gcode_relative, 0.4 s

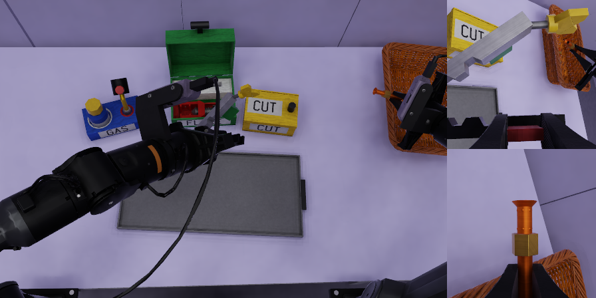R 421 -409 139, 77 30 -56, 63 -26 73, 9. L 256 -15 285, 50 -62 -61, -12 -75 65, 22. Camera -4 -6 855, 39 -4 -92, -1 -100 4

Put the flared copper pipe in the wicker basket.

T1 G91 G1 X21.0 Y-41.7 Z-8.4 A-4.6 B0.7 C-1.5 S0.0
T2 G91 G1 X0.0 Y0.0 Z0.0 A0.0 B0.0 C0.0 S0.0
